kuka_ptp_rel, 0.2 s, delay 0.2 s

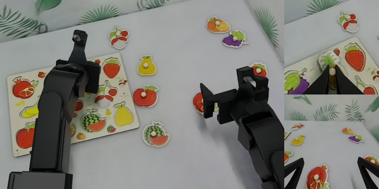R joints 3 6 -2 -105 -4 1 32, 449 -238 81, 94 -1 -34, 0 -100 3, 99. L joints 34 -1 -20 59 12 -12 -47, 612 50 27, 62 -33 -71, -47 -88 0, 10. Camera 118 59 759, 46 -14 -88, -29 -96 0

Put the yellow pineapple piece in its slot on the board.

R: GRIP(99.1)
L: PTP_REL {A1 -0.11, A2 -0.10, A3 -0.01, A4 -0.46, A5 -0.03, A6 -0.15, A7 0.53}
L: GRIP(0.0)
